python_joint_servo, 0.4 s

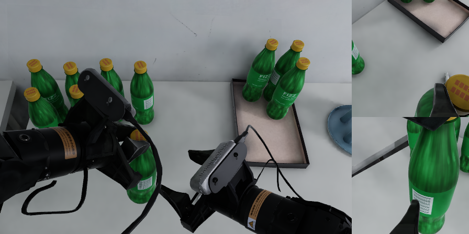R joints 54 55 -35 -10 10 15, 198 -45 265, 56 70 -44, 76 -65 -7, 76. L joints -49 70 -71 0 47 0, 229 26 322, 47 -57 -67, -77 -64 1, 27. Camera 2 -8 721, 56 -6 -83, -4 -100 5
right.servo_j([0.936, 0.961, -0.611, -0.174, 0.175, 0.259])
right.gripper.move(0.076)
left.servo_j([-0.852, 1.217, -1.231, -0.004, 0.816, -0.006])
left.gripper.move(0.027)

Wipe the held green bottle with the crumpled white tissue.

right.servo_j([0.783, 1.354, -0.595, -0.185, 0.512, 0.437])
left.servo_j([-0.691, 1.166, -1.298, 0.030, 0.883, -0.025])
left.gripper.move(0.000)
